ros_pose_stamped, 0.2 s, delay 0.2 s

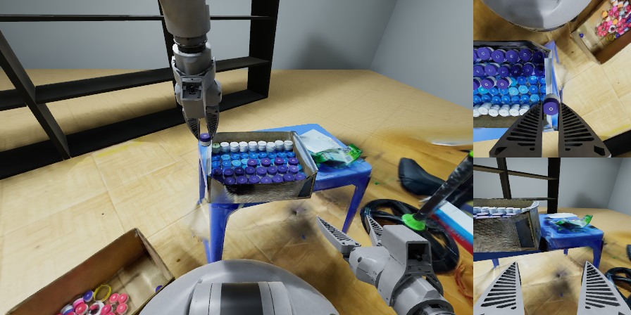R 334 -275 535, 93 -4 -37, -2 -100 4, 118. L 515 97 690, 30 1 -95, -4 100 0, 28. Base. Camera 42 22 970, 79 -3 -61, -2 -100 2
right_pose: {position: {x: 0.3336, y: -0.2747, z: 0.5346}, orientation: {x: 0.829, y: 0.001, z: 0.559, w: 0.023}}
right_gripper: {position: 0.1184}
left_pose: {position: {x: 0.5149, y: 0.0968, z: 0.6900}, orientation: {x: -0.021, y: 0.988, z: 0.003, w: 0.153}}
left_gripper: {position: 0.0278}
base: {forward: 0.0000, left: 0.0000, turn_left: 0.000}

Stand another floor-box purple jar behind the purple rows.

right_pose: {position: {x: 0.3335, y: -0.2748, z: 0.5347}, orientation: {x: 0.828, y: 0.001, z: 0.560, w: 0.023}}
left_pose: {position: {x: 0.5195, y: 0.0182, z: 0.6709}, orientation: {x: -0.024, y: 0.985, z: 0.004, w: 0.171}}
left_gripper: {position: 0.0000}
